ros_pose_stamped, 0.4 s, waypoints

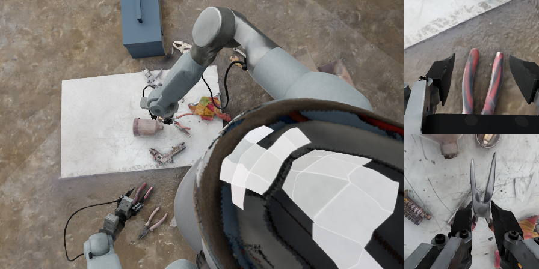R 407 -67 98, 0 -1 -100, 52 -85 1, 19. L 291 290 84, 20 -62 -76, -95 -30 0, 58. Camera 126 29 1219, 11 -12 -99, -75 -66 0
right_pose: {position: {x: 0.4071, y: -0.0674, z: 0.0983}, orientation: {x: 0.963, y: 0.270, z: -0.002, w: 0.004}}
right_gripper: {position: 0.0194}
left_pose: {position: {x: 0.2905, y: 0.2902, z: 0.0839}, orientation: {x: 0.758, y: -0.553, z: 0.279, w: 0.206}}
left_gripper: {position: 0.0578}

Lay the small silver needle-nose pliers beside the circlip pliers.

right_pose: {position: {x: 0.4068, y: -0.0396, z: 0.1155}, orientation: {x: 0.996, y: 0.090, z: 0.001, w: 0.002}}
right_gripper: {position: 0.0000}
left_pose: {position: {x: 0.3086, y: 0.2203, z: 0.1112}, orientation: {x: 0.794, y: -0.505, z: 0.285, w: 0.185}}
left_gripper: {position: 0.0472}
